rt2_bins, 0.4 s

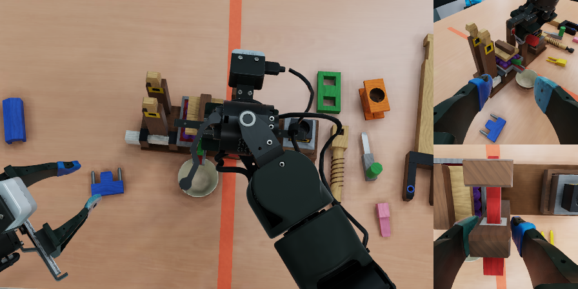R 311 -18 102, 31 1 -95, -7 -100 -4, 27. L 206 171 192, 59 -77 -25, -80 -59 -6, 40. Camera 44 4 914, 29 1 -96, 3 -100 0

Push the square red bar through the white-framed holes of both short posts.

0 124 128 128 128 128 128 202 128 128 128 128 128 128 145
